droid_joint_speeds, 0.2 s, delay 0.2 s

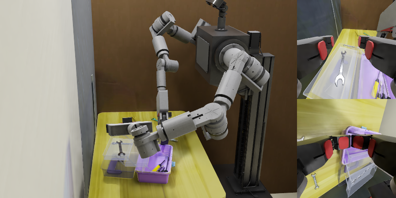R joints -150 -115 155 -90 -74 -24 115, 316 182 59, 3 55 -84, 4 83 55, 0. L joints -130 -49 143 -51 46 -73 -72, 525 196 194, 11 -92 -37, -99 -10 -5, 106. Camera 566 1773 911, -10 -93 -34, -99 11 0

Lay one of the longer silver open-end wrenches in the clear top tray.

[0.00, 0.00, 0.00, 0.00, 0.00, 0.00, 0.00, 1.00, 0.02, 0.00, -0.03, -0.02, 0.02, 0.00, -0.02, 0.00]
